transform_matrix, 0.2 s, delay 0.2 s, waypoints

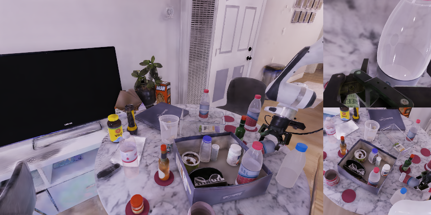R 339 -222 32, 6 49 -87, -85 48 21, 88. Camera 280 617 600, 63 -63 -46, -71 -70 -2
matrix: -0.520 -0.852 0.060 0.339 -0.731 0.480 0.485 -0.222 -0.442 0.209 -0.872 0.032; gripper: 0.088

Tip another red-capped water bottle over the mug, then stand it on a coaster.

matrix: -0.524 -0.850 0.056 0.336 -0.734 0.484 0.476 -0.221 -0.432 0.208 -0.877 0.032; gripper: 0.084
